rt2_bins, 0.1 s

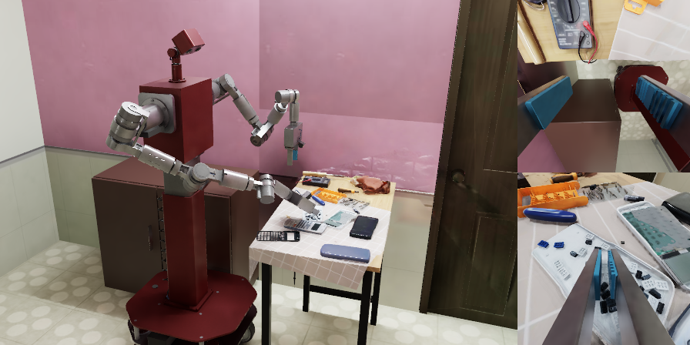R 547 89 19, 48 63 -61, 79 -61 0, 7. L 366 379 127, 0 -2 -100, -1 -100 2, 74. Camera 956 -1674 842, -32 88 -34, 94 35 0

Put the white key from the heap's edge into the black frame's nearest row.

0 129 126 131 128 128 128 255 128 128 128 128 128 128 0
